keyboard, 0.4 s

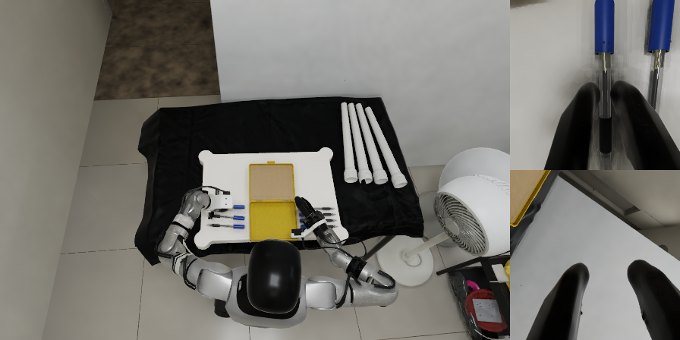R 169 940 401, -50 1 87, -49 -83 -27, 28. L -89 1096 439, 51 84 19, 0 23 -97, 7. Camera 1155, 2 88 48, 100 -2 0

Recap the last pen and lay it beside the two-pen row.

L> f1 z11
